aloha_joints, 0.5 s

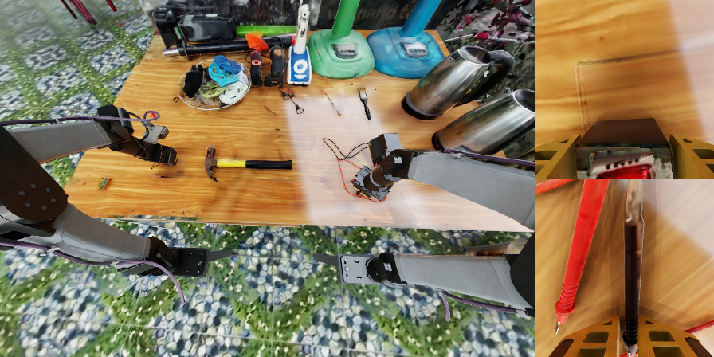R joints 2 92 44 -39 5 46, 255 -315 13, 8 -9 -99, -70 -71 1, 7. L joints 21 106 64 -33 10 29, 364 423 35, 32 -6 -94, -15 -99 2, 55. Camera 54 2 572, 39 4 -92, 4 -100 -2
[0.375, 1.845, 1.125, -0.569, 0.178, 0.499, 0.59, 0.037, 1.597, 0.774, -0.673, 0.094, 0.808, 0.08]

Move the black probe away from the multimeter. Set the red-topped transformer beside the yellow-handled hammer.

[0.279, 1.772, 1.270, -0.804, 0.187, 0.552, 0.43, 0.194, 1.472, 0.861, -0.905, 0.109, 1.047, 0.02]
